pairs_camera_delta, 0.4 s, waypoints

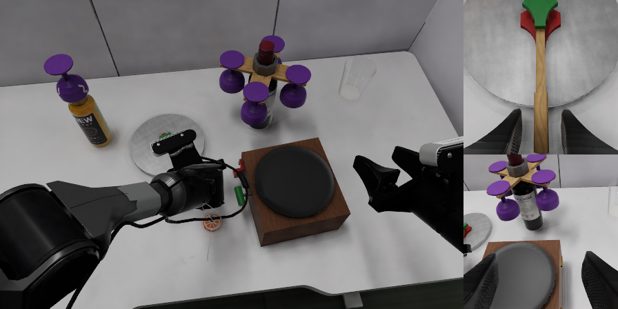R 216 9 507, -38 -49 78, 93 -19 33, 62. L -100 42 743, -26 -1 97, 89 -39 23, 29. Camera 694, 0 -51 -86

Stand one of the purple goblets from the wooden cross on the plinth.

R: position x=-96 y=-99 z=+81 rotation rx=+5.8 ry=+2.6 rz=+8.6 grip=-1 | L: position x=-7 y=-1 z=-38 rotation rx=+0.1 ry=-0.9 rz=-1.4 grip=+1
